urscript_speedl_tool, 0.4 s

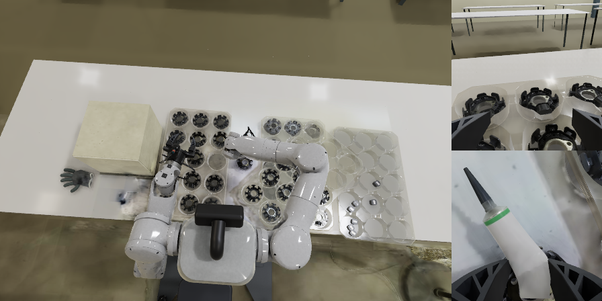R 116 1150 405, 28 94 18, 87 -17 -46, 31. L -178 1074 471, 23 28 93, 97 1 -24, 80. Camera 1201, 2 94 35, 100 -2 0

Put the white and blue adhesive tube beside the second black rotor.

speedl(in_tool([0.045, -0.024, 0.012, 0.00, 0.00, 0.00]), a=5) # right
rq_move(224) # right
speedl(in_tool([0.000, 0.000, 0.000, 0.00, 0.00, 0.00]), a=5) # left
rq_move(0) # left
